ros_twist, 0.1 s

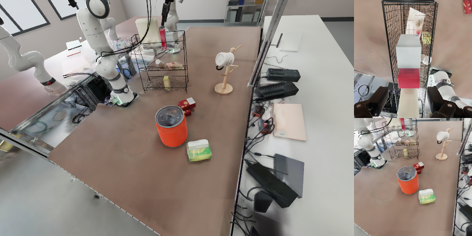R 315 337 504, -36 -12 -92, 28 -96 1, 64. Camera 851 -610 748, -33 56 -76, 91 39 -11

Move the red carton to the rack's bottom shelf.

twist: {linear: {x: -0.023, y: -0.010, z: -0.061}, angular: {x: 0.00, y: 0.00, z: 0.00}}
gripper: {position: 0.063}
